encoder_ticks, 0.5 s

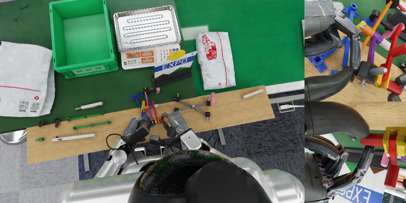R joints 4 -16 50 -105 78 9 25, 256 -55 102, 28 23 -93, 95 4 30, 12, tips 62 144 96, 66 139 130, 26 100 80, 23 99 84, 8 124 87. L joints 6 0 -34 -78 -28 6 -13, 244 8 99, 9 -89 -44, -100 -10 0, 0, tips 34 -140 91, 21 -127 140, -11 -109 87, -17 -111 85, -26 -133 88. Camera 155 10 1008, 22 -3 -98, -13 -99 0
2090,1869,2614,855,2931,2155,2330,12,62,144,96,66,139,130,26,100,80,23,99,84,8,124,87,2115,2052,1658,1161,1732,2112,1900,0,34,-140,91,21,-127,140,-11,-109,87,-17,-111,85,-26,-133,88

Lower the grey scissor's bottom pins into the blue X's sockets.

2105,1858,2614,785,2929,2208,2349,32,67,138,106,67,144,132,26,100,80,23,99,84,8,124,87,2140,2100,1675,1090,1753,2082,1911,0,34,-140,92,21,-126,139,-11,-109,87,-17,-111,85,-26,-133,88
